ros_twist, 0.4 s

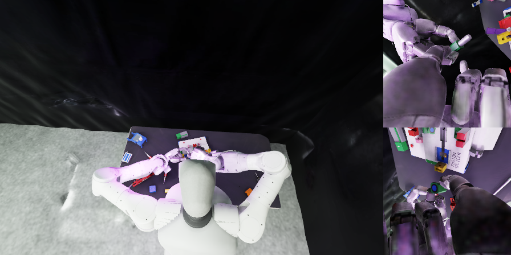R 396 30 208, 48 19 -86, -31 -88 -37, 18, tips -37 -81 197, -34 -106 195, -18 -75 99, 1 -78 91, 19 -87 80. L 393 69 209, -6 -98 -16, 95 0 -32, 29, tips -44 77 197, -42 113 197, -17 75 101, 3 76 93, 21 82 84. Camera -86 36 1324, 53 2 -85, 8 -100 2

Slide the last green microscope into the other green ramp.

right_twist: {linear: {x: 0.000, y: 0.000, z: 0.000}, angular: {x: 0.00, y: 0.00, z: 0.00}}
right_gripper: {position: 0.009}
right_thumb: {thumb_x: 0.000, thumb_y: 0.000, thumb_z: 0.000}
right_index: {index_x: 0.000, index_y: 0.000, index_z: 0.000}
right_middle: {middle_x: 0.000, middle_y: 0.000, middle_z: 0.000}
right_ring: {ring_x: 0.000, ring_y: 0.000, ring_z: 0.000}
right_little: {little_x: 0.000, little_y: 0.000, little_z: 0.000}
left_twist: {linear: {x: 0.002, y: 0.013, z: 0.002}, angular: {x: 0.00, y: 0.00, z: 0.00}}
left_gripper: {position: 0.031}
left_thumb: {thumb_x: 0.000, thumb_y: 0.000, thumb_z: 0.000}
left_index: {index_x: 0.000, index_y: 0.000, index_z: 0.000}
left_middle: {middle_x: 0.000, middle_y: 0.000, middle_z: 0.000}
left_ring: {ring_x: 0.000, ring_y: 0.000, ring_z: 0.000}
left_little: {little_x: 0.000, little_y: 0.000, little_z: 0.000}
